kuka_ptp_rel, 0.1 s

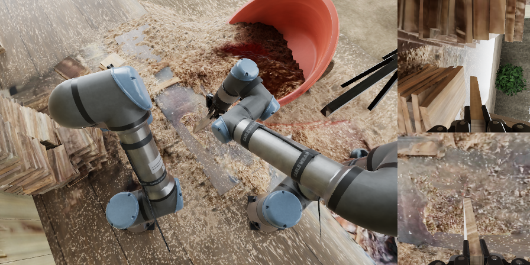R joints -51 -83 -126 -49 103 95, 388 -44 166, 1 31 -95, -81 -56 -19, 15. L joints -72 -121 -125 45 110 257, 632 426 180, 74 59 -34, 20 29 94, 16. Camera -43 -2 949, 41 1 -91, 0 -100 -2

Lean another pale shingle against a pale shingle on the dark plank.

R: GRIP(0.3)
L: GRIP(0.0)
